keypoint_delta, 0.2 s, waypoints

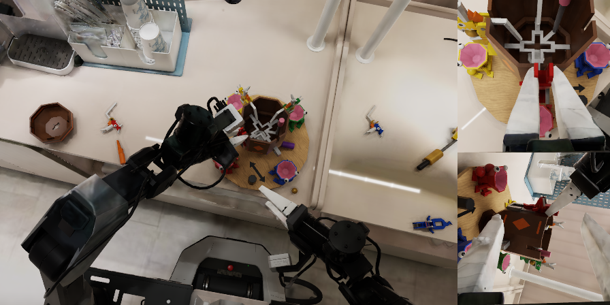R 81 732 112, -68 35 65, -25 -94 24, 70. L 24 749 260, 66 62 43, 56 -2 -83, 16. Camera 935, 0 96 28, 100 0 0

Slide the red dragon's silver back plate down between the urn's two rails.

R500500500502504499499496501 L500507500491502513509501487
